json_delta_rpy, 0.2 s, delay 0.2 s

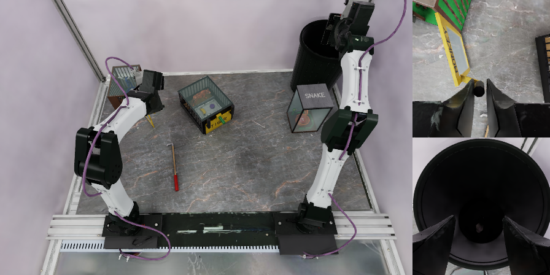R 600 -446 328, 90 -21 -39, -22 -97 0, 60. L 439 252 143, 64 26 -72, 38 -93 0, 13. Camera -176 1 949, 50 4 -86, 0 -100 -4

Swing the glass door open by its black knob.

{"right": {"position": {"x": -0.3, "y": 0.0, "z": -0.2}, "grip": 0.72}, "left": {"position": {"x": 0.1, "y": -0.9, "z": -0.2}, "rotation": {"roll": -0.6, "pitch": 0.3, "yaw": -0.5}, "grip": 0.41}}
